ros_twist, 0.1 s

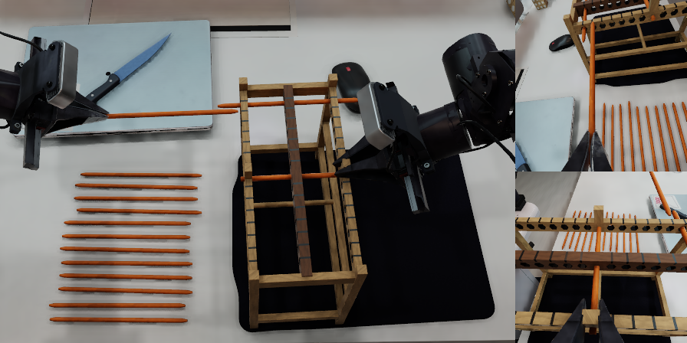R 356 -129 201, -3 86 -50, 100 3 -2, 12. L 447 179 206, 11 -82 -56, -98 0 -18, 5. Camera 0 2 830, 49 -3 -87, -6 -100 1

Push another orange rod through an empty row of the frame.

right_twist: {linear: {x: 0.000, y: 0.000, z: 0.000}, angular: {x: 0.00, y: 0.00, z: 0.00}}
right_gripper: {position: 0.000}
left_twist: {linear: {x: 0.000, y: 0.000, z: 0.000}, angular: {x: 0.01, y: -0.01, z: 0.01}}
left_gripper: {position: 0.000}
